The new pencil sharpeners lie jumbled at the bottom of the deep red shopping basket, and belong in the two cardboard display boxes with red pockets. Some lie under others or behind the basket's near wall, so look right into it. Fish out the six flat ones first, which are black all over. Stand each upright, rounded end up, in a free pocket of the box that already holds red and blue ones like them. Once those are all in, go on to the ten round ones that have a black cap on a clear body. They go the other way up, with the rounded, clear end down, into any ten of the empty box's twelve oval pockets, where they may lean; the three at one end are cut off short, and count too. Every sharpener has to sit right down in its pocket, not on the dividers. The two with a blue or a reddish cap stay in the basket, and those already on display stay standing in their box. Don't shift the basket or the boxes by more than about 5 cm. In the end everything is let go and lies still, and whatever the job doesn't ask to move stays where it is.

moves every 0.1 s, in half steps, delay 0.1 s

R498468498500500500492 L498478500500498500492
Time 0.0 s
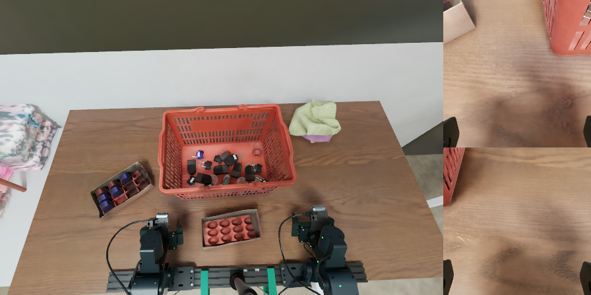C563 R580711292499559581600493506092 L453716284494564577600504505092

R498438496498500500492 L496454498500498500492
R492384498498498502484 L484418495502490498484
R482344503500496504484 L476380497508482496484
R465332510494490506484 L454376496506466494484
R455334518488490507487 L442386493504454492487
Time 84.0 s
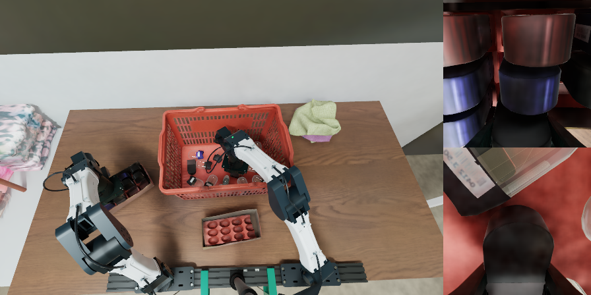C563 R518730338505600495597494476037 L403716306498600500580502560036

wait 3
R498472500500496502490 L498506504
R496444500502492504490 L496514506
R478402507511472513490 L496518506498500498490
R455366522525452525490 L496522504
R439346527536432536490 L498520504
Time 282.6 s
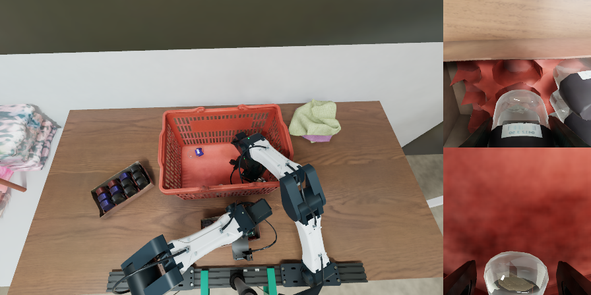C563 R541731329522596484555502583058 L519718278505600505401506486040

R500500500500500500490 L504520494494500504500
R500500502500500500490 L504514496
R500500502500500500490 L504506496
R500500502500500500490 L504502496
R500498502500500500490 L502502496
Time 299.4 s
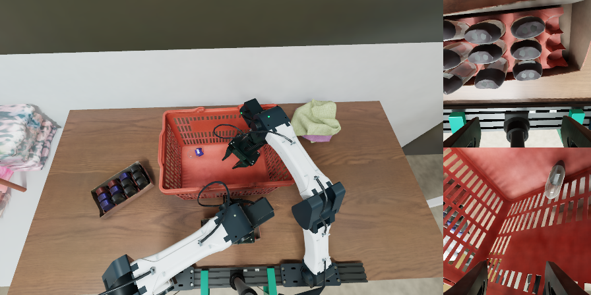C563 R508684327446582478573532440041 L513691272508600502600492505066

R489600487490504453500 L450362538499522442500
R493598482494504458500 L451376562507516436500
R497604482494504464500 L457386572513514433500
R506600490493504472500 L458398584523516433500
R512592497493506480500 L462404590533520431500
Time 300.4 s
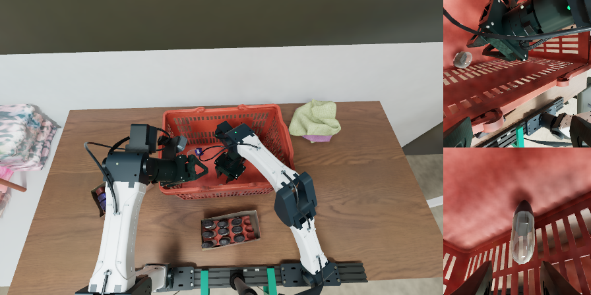C563 R504711323472592472580506440036 L485656311568569524572431492072

R504514502496504494500 L496446550550526466500
R502512502 L505454522535520476500
R500506504 L508460506525516483500
R500498504 L510466498519512487500
R498494504 L506472498515508489500
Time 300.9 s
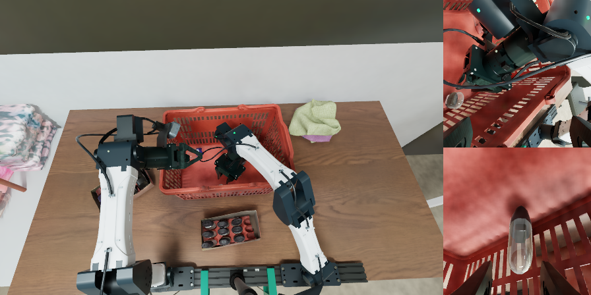C563 R505713323474592471579503439036 L483652320579554529561426472072

R500496502 L504476498512506491500
L504478498510506490500
L504480498508504492500
L504484498506504494500
L502490498
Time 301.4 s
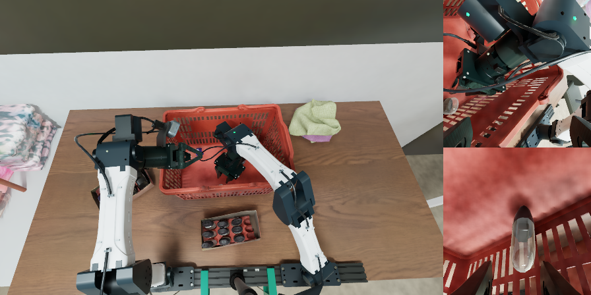C563 R504712323474592472579504439036 L484650320581550529558425468072

L500494500
hold
hold
hold
hold
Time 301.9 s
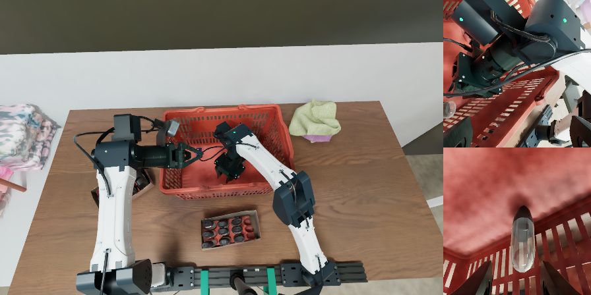C563 R504712323474592472579504439036 L484649320582549529556425465072

R493514484488494507500
R483526467477488513500
R480544463471488515500
R478552465469490515500
R481542471475494513500
R485530477481496511500
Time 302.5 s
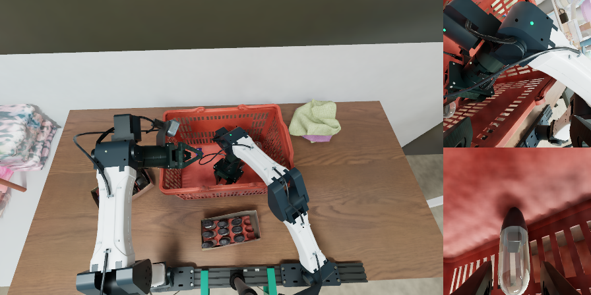C563 R503720319473587458582497442036 L484649320582549529556425465072

R487510485489498512500
R490502490494498510500
R492502492496498508500
R494504492496498506500
R496504494496498504500
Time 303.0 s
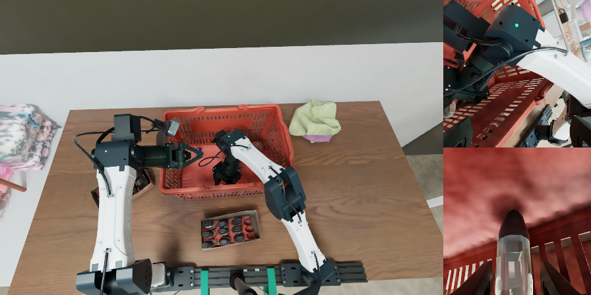C563 R502722317471584454582497443036 L484649320582549529556425466072

R496504494496500504500
R496504494496500504495
R498502496498500502495
R500502498498500502490
R500502498500500500490
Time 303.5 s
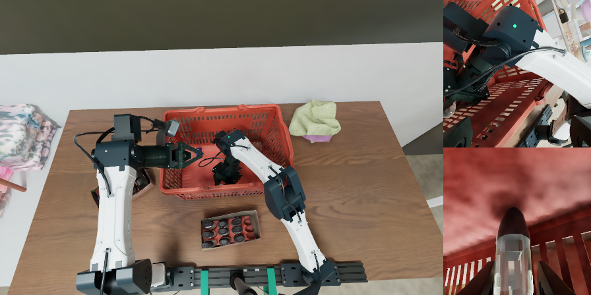C563 R501722316470583452582498443030 L484649320582549529556425466072

R500502500500500500490
R502502500500500498490
R502502500500500498495
R502502502500500500495
R502502502500500500495
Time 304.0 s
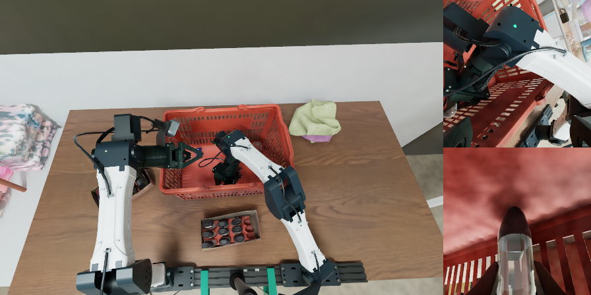C563 R501722316469582452582498443025 L484649320582549529557425466072

R502502500500500498505
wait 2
R506476508504498502500 L486492501510506502516
R509452516506498506500 L472482503520512505516
R511416529519490525500 L491492512524514505508
R506388542534482544500 L523506517524512503500
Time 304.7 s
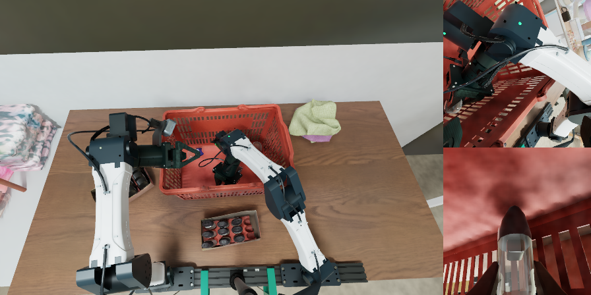C563 R502721316470582451583498445025 L481648320582550529558426465087

R502372548551474562500 L532506509514510499500
R494360546565468575500 L529510489500506496500
R491368532571462575500 L519502485
R491384522569458571500 L517500485
R493394516571456565500 L517496485
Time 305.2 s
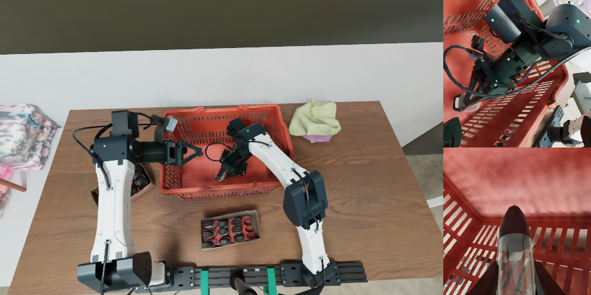C563 R502706326446579472583544466025 L482650324582549531558430458087

R495398516575454562500 L517496485
R495396512579454560500 L515494487
R496392510584454556500 L508494490
R496394506586456552500 L504496494
R498396504588456550500
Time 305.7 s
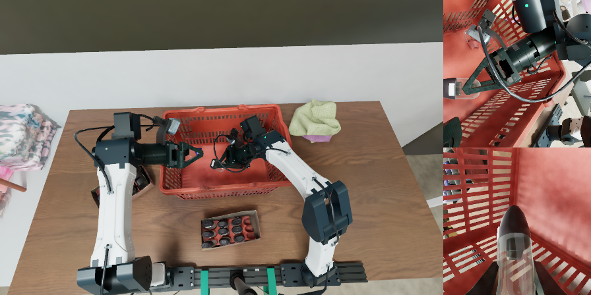C563 R501694332424564491563576517025 L484649322582548530557430457087

R500400498590458546500
R502402496592458542500
R503404488594460538500
R505404486596460536500
R507408480597464532500
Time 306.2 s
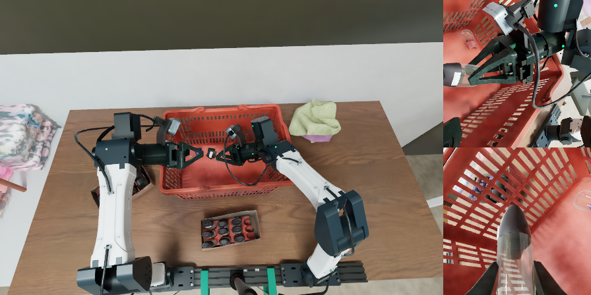C563 R499683335410543503532562572025 L484649322583548530556429457087

R509408476599466531500
R509412470601468529500
R510414466601470527500
R510418460601474523500
R510420456601476523500
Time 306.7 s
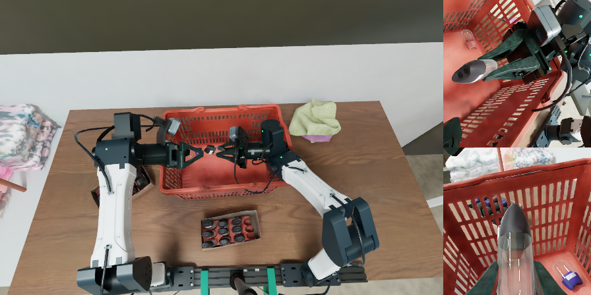C563 R499673334403522506508508599025 L484649322583548530556429457087

R504420456595480520500
R496424454587482516500
R488432455564488511500
R480436459548490510500
R482444465532492507500
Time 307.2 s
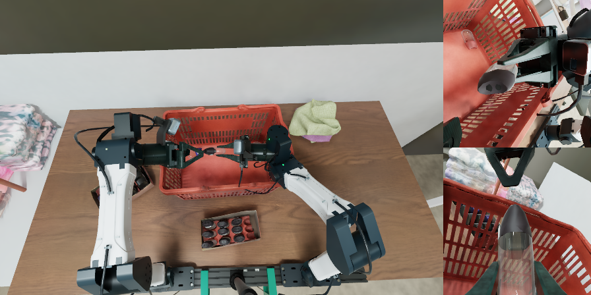C563 R498664330401509505500458591025 L484649322583548530556429457087

R491454476520496505500
R501458482514500505500
R501458484512500505500
R501458484510500504500
R501460484510500504500
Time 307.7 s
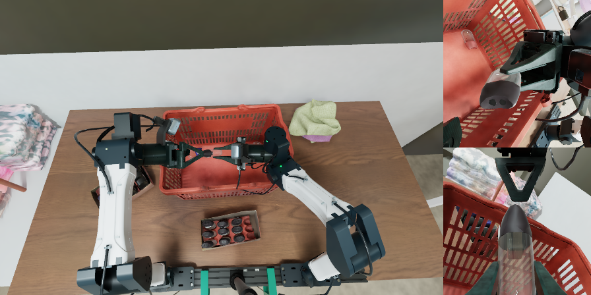C563 R497663328400508503499451587025 L484649322583548530556429457087

R501466486508500504500
R500480494
R500496500
hold
hold
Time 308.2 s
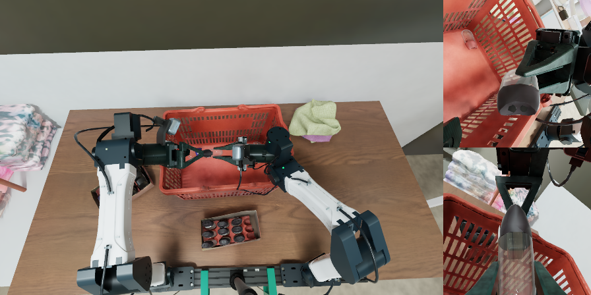C563 R497658326400506503499447585025 L484649322583548530556430456087

L514510505498502498500
L528522509498504494500
L545528514498504492500
L553528512494502492500
L548516504490498494495
L536508500488496495495
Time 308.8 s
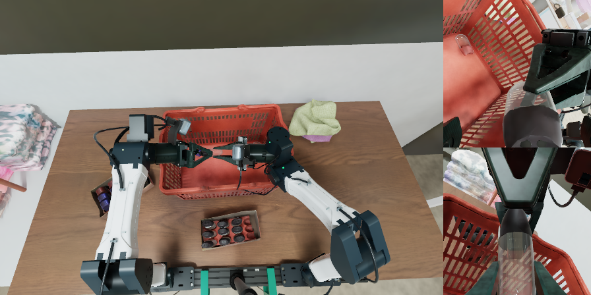C563 R497658326400506503499447585025 L491655326585545527552430451087

L518502499490494498490
L506498500494494500490
L500498500496494502490
L498496500498494502490
L498496500500496504490
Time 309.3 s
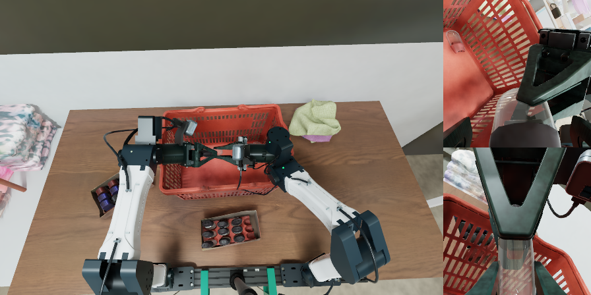C563 R497658326400506503499447585025 L495656325586544526551427454070

L498498502500496504490
L498498502500496502490
L498498502500496502490
L500496500500498502490
L500500500500500500490
